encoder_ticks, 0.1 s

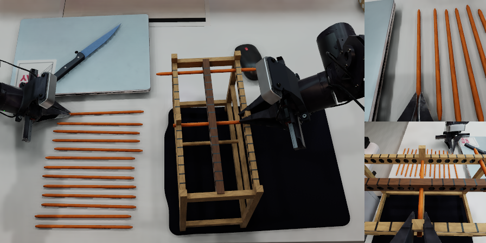R joints 2 108 95 -72 -59 -85, 360 -134 201, -2 86 -51, 100 1 -1, 12. L joints 8 151 127 -71 53 105, 499 238 12, 5 -79 -61, -100 1 -9, 5. Camera 0 2 830, 49 -3 -87, -6 -100 1
2072,3271,3125,1230,1374,1080,12,2140,3764,3492,1245,2652,3239,5

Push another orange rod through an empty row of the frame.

2072,3271,3125,1230,1374,1080,0,2139,3746,3497,1227,2631,3234,0
